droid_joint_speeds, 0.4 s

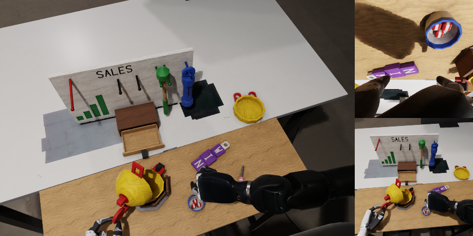R joints -50 -45 71 -34 -76 -5 34, 369 -68 73, 49 2 -87, -5 100 0, 67, tips -31 69 171, -32 150 178, -32 98 117, -52 101 114, -69 103 109. L joints 0 49 -53 -35 -31 6 59, 323 185 77, 63 -77 -10, 77 64 -7, 7, tips -7 94 171, -7 128 182, 6 98 122, 25 101 123, 44 103 122. Camera 141 72 862, 48 -13 -87, -25 -97 0

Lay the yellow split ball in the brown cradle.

[0.00, 0.00, 0.00, 0.00, 0.00, 0.00, 0.00, 0.27, 0.000, 0.000, 0.000, 0.000, 0.000, 0.000, 0.000, 0.000, 0.000, 0.000, 0.000, 0.000, 0.000, 0.000, 0.000, 0.10, -0.09, 0.14, 0.10, 0.09, -0.03, -0.17, 1.00, 0.000, 0.000, 0.000, 0.000, 0.000, 0.000, 0.000, 0.000, 0.000, 0.000, 0.000, 0.000, 0.000, 0.000, 0.000]
